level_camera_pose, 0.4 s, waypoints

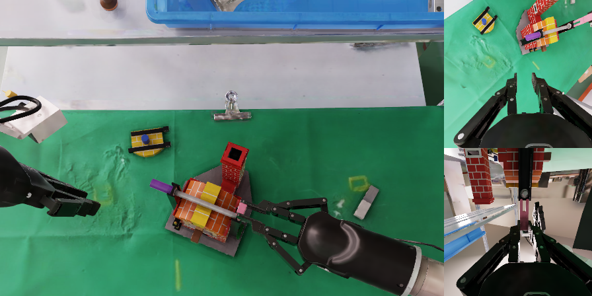R 37 698 145, -92 9 37, -38 0 -93, 16. L -202 691 158, 45 90 0, 73 -36 -58, 29. Camera 891, 0 94 33, 100 0 0
R509674286408509537462500407016 L449673289545590500573464442029

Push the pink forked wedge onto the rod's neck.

R509675286408509537462500407009 L449673289544590500573464442030
